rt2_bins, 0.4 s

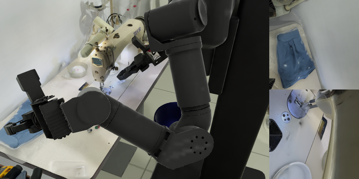R 355 -137 30, 70 39 -60, 49 -87 0, 0. L 382 433 226, 77 -32 -55, -39 -92 -2, 108. Camera -162 866 794, 32 -73 -60, -92 -40 0

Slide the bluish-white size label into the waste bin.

0 133 130 122 129 127 129 255 128 128 128 128 128 128 0
